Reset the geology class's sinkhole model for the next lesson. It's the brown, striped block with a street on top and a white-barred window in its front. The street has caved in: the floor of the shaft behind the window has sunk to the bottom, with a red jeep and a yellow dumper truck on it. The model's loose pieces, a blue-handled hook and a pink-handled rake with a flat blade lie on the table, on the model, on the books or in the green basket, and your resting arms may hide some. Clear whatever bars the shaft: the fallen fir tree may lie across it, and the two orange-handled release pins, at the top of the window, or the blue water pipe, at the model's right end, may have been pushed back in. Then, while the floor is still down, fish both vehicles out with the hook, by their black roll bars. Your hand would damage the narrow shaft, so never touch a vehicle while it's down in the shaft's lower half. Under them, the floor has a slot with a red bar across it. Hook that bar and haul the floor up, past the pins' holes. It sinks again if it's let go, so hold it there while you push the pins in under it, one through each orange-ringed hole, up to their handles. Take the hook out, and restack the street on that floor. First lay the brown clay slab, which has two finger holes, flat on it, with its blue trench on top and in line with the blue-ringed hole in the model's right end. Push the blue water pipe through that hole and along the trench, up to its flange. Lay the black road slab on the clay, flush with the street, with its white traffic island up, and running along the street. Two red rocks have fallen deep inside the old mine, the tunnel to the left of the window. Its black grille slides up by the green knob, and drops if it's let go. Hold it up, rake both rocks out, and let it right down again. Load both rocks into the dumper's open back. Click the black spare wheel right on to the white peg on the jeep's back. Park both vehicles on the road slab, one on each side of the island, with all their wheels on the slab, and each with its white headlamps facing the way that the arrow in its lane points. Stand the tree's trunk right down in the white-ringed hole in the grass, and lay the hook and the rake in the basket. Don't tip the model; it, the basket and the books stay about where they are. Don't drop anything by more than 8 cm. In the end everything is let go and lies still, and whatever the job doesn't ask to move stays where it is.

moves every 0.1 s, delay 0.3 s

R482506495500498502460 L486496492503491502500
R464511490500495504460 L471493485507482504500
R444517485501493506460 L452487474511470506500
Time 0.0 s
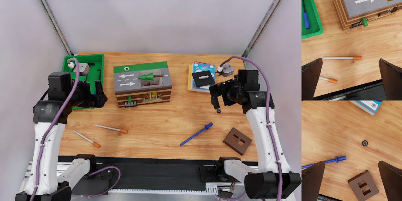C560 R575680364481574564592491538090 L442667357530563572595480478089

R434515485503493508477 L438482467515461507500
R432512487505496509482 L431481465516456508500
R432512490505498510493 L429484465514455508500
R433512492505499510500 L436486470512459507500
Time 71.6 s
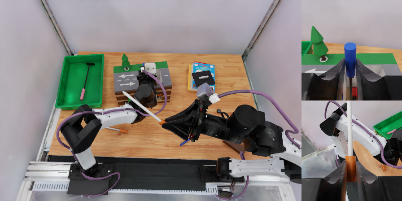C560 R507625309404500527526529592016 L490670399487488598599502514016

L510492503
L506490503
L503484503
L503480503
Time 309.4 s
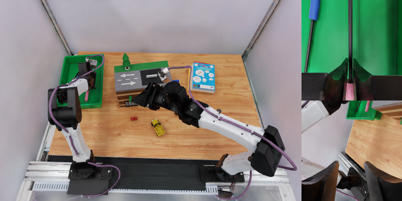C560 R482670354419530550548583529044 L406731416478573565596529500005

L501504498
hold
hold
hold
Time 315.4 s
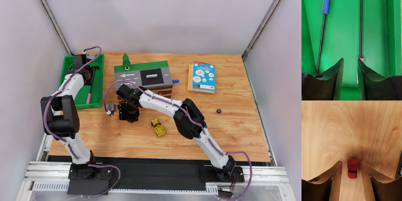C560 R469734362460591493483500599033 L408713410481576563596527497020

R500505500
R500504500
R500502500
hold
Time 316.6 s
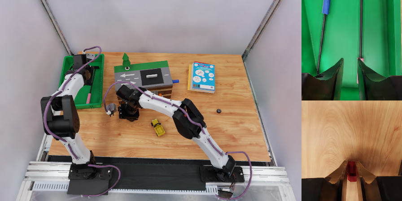C560 R469736362461592493485501599015 L408713410481576563596527497020

R499498500
hold
hold
hold
hold
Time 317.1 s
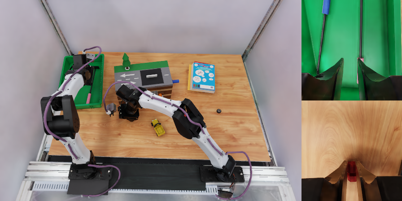C560 R469736362461592493485501599015 L408713410481576563596527497020

hold
hold
R500487500
R500476500
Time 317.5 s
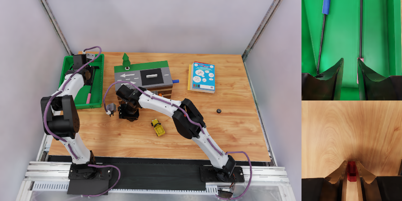C560 R469736362461592493485501599015 L408713410481576563596527497020

R511465495500495500490
R523460489500490499490
R544462478500483497490
R558455471501477499490
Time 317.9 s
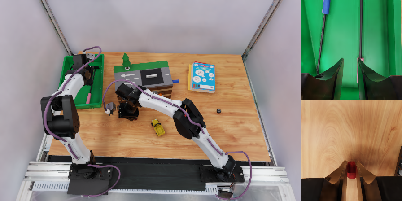C560 R468732363460592493484500599015 L408713410481576563596527497020

R564455467501474501490
R562459467501473503490
R554471472500476503490
R549483472498479502490
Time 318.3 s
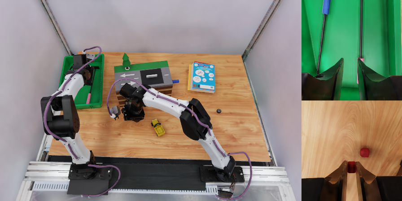C560 R482724354468594486465502594015 L408713410481576563596527497020

R545492471497481502490
R546496469497481502490
R538502473497485503490
R528508480498489504490
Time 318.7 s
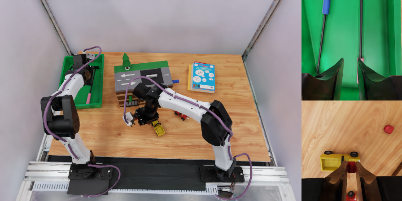C560 R496717347470593480445500584015 L408713410481576563596527497020

R515513488498493504490
R508517493498497503490
R503510497499499504490
R502505498499500504490
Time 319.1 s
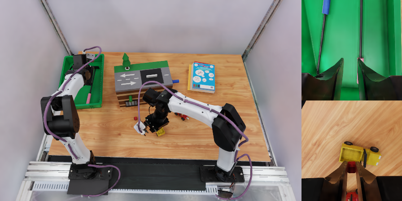C560 R506719340474593475435502576015 L408713410481576563596527497020

R503502498498501503490
R504501497498501502490
R505501496497501502490
R505501496497501502490
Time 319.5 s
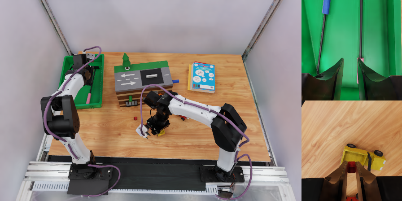C560 R505722340473593475433500574015 L408713410481576563596527497020

R505500497
R502497498
R500496498
R499496499
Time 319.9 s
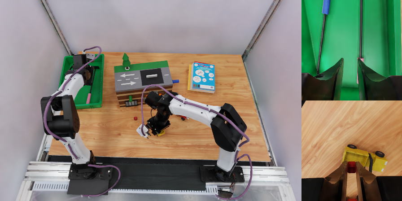C560 R506723340472592473434502575015 L408713410481576563596527497020

hold
hold
hold
hold
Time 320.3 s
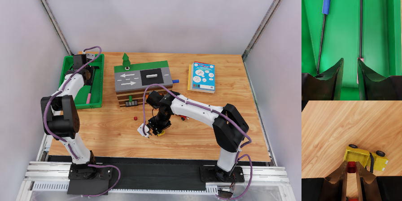C560 R506722340470592473434500575015 L408713410481576563596527497020

R501506500
R502510500
R502510500
R501510501
R499510502
R500511502
R500513502
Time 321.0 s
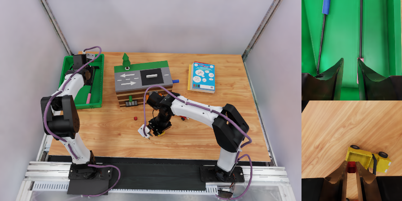C560 R507724339471592473434501575015 L408713410481576563596527497020

R500513502
R500512503
R500510502
R500509502
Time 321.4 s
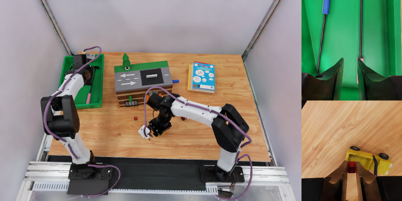C560 R507725339470592473433500575015 L408713410481576563596527497020

R501508501
R501508501
R502508500
R502508500
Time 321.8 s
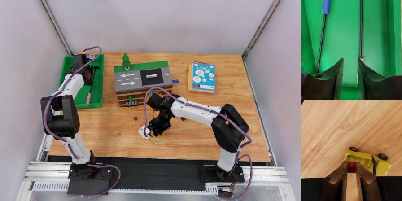C560 R506726340469591474433499575015 L408713410481576563596527497020

R502507500
R501504500
hold
hold
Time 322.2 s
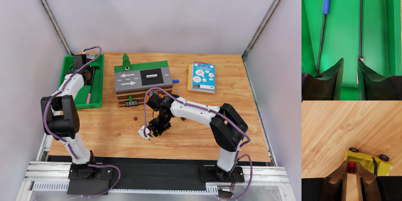C560 R507728340470592473434500575015 L408713410481576563596527497020

hold
R500499500501500499520
R500499500501500499520
R500499500501500499519
hold
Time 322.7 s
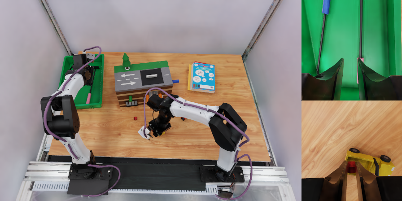C560 R507728340470592473434501575015 L408713410481576563596527497020

hold
R501499502
R501499502
R500499502
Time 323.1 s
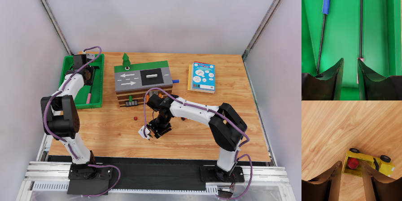C560 R507728340470592473434501575034 L408713410481576563596527497020

hold
R501486503
R502474504
R502460505
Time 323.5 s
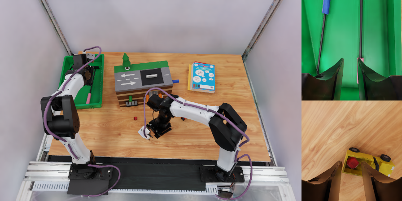C560 R507728340471592474434501575034 L408713410481576563596527497020

R500450505501501502500
R484457507501505504500
R468466508501509506500
R450475510501513508500
